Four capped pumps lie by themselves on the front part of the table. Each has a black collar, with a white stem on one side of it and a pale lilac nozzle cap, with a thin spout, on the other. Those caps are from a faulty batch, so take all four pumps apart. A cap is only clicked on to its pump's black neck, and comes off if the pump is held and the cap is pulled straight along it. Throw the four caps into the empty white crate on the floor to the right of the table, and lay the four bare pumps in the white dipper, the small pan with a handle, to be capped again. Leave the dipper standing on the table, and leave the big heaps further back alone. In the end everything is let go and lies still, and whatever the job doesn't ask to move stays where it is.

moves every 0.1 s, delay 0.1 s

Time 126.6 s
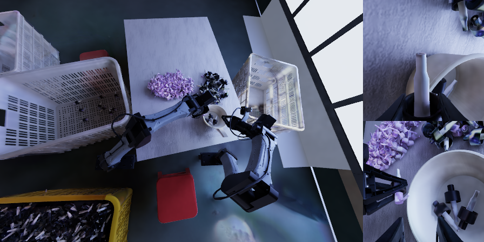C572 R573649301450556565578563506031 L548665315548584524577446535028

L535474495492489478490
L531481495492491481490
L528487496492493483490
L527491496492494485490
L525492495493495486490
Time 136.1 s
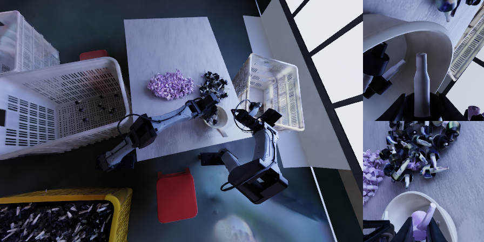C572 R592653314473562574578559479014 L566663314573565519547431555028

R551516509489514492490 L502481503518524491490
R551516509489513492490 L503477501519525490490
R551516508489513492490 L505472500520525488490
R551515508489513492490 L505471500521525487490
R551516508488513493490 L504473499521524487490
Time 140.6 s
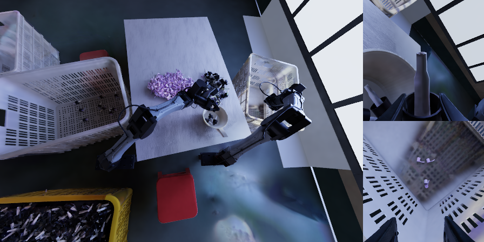C572 R672674337531590530561505421043 L566652315592527471507416446028

hold
hold
hold
hold
hold
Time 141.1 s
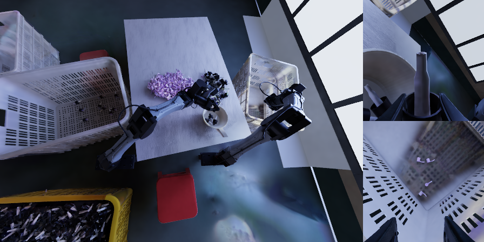C572 R672674337531590530561505421043 L566652315592527471508416446028

R491496500501499501500
R482492498501498502500
R469487496500496504500
R462476494501496505500
R457465497503495505500
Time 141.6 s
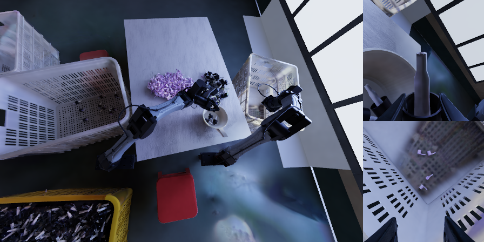C572 R668677334527592528561506421043 L566652315592527471508416446028

R453464498503494505500
R451469496502494507500
R450475493500494508500
R450479491499495509500
R449479490499495509500
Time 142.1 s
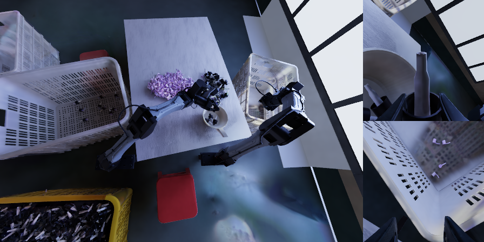C572 R653666333520593532567511427043 L566653315592527471508416447028

R448477490499495509488
R448477490500494510488
R448477489499494510493
R448478488499494510500
R447479487498494510500
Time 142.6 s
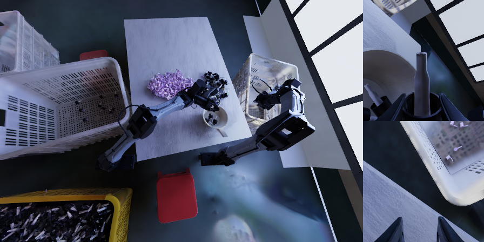C572 R636659331508594533571517432032 L566653315592527471508416447028

R446480487498494510500
R446480486498494510500
R446481486497493510500
R447481485497493511500
R447481485497493511500
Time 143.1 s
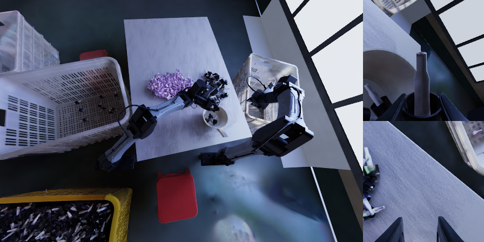C572 R619653329497595532576523439032 L566653315592527471508416447028

R447481484496493511500
R446481483496492510500
R446482483495492510500
R447481483496491510500
R447481482495491510500
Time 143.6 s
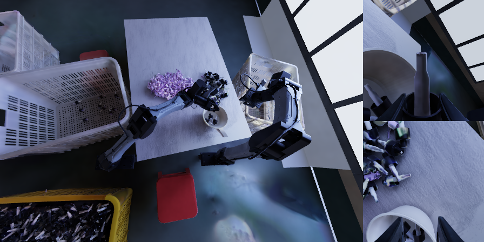C572 R602647326485595528580529447032 L566653315592527471508416447028

R448480483495491510500
R448479483495491510500
R451478485496491509500
R463481486497494507500
R468483486498494506500
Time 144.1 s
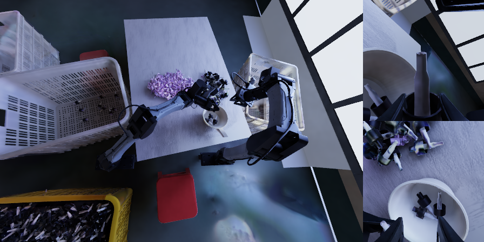C572 R585643323473594520584534457032 L566653315592527471508416447028

R472485487498495506500
R472486488498495506500
R474486489498495505500
R479486489498497504500
R483490490498498504500
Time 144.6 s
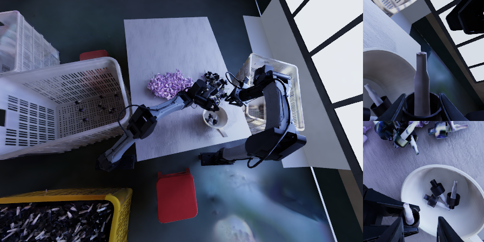C572 R576641322467593516585537462032 L566653315592527471508416447028

R486493491499498503500
R486496492499498503500
R486498492498498503500
R485500491498498504500
R487501490497498504500
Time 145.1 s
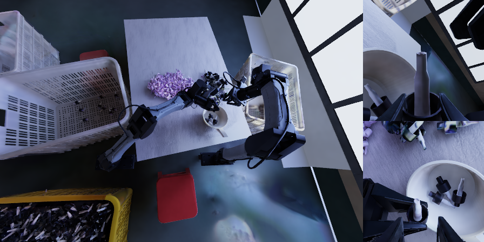C572 R573641321465593514586538465032 L566653315592527471508416447028

R489500491497499503500
R491498492498500503500
R492498492
R493498492
R493498492
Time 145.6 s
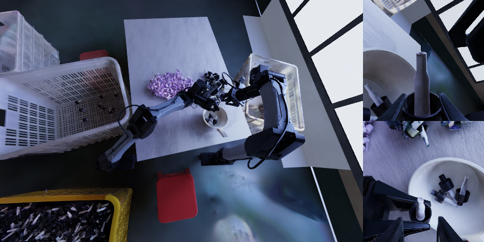C572 R572641321464592513585539465031 L566653315592527471508416447028

R494497493
R496496494
R497497495
R499498496
R499500498
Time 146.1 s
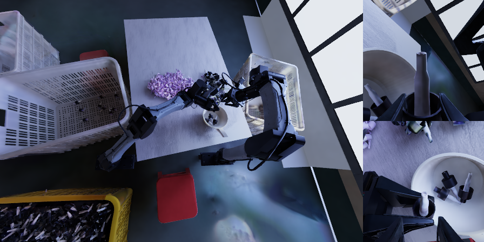C572 R570641320462592513585540465031 L566653315592527471508416447028

hold
hold
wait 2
R500508500500501500500
R498514499499503501500
R497518500499503502500
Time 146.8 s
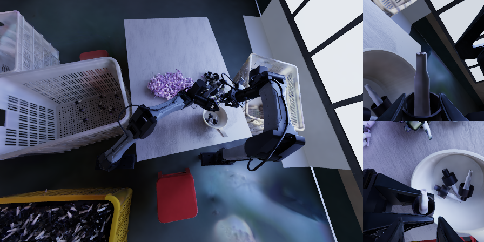C572 R570642319462592511584540463031 L566653315592527471508416447028

R496515504501503502500
R497510507503502501500
R497507508504502500500
R497505508504501500500
R497505508504501500500
